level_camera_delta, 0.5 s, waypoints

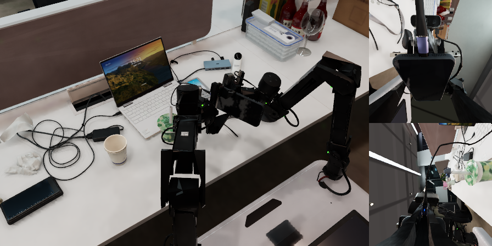R 97 701 792, -97 -19 -13, -16 96 -24, 10. L 143 693 733, 77 25 59, 14 -96 23, 80. Camera 929, 0 73 68, 100 0 0

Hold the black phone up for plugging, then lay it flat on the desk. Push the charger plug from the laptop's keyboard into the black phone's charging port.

R503501494501498499490 L494501505500496501459
